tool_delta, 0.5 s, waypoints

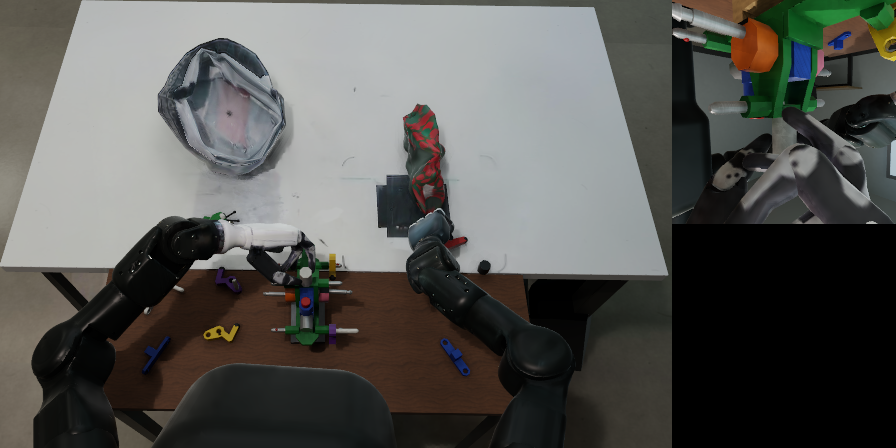R 204 1093 551, -1 100 -4, -34 3 94, 18, tips -74 91 151, -80 133 160, -83 101 130, -110 121 131, -96 103 84. L -45 931 420, 69 27 -67, 70 -1 72, 20, tips 65 99 154, 69 143 159, 74 111 130, 101 133 132, 88 112 84. Camera 1102, 1 87 49, 100 -1 0

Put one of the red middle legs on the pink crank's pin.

R532489460493538495482r500500500 L503499501500500499480t500500500i500499500m500500500
